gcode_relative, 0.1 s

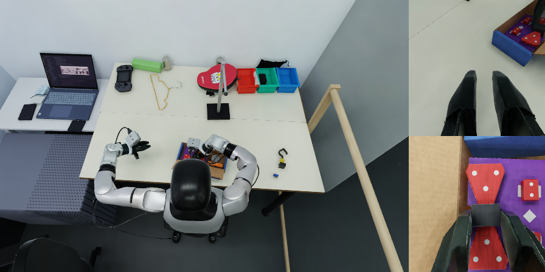R 272 20 50, -9 56 -83, 97 -14 -20, 26. L 297 240 128, 49 -71 -50, -82 -58 2, 14. Camera -186 -34 1072, 49 1 -87, 3 -100 1

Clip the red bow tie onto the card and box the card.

T1 G91 G1 X-0.5 Y0.3 Z-1.6 A0.0 B0.0 C0.0 S12.7
T2 G91 G1 X0.0 Y0.0 Z0.0 A0.0 B0.0 C0.0 S14.4
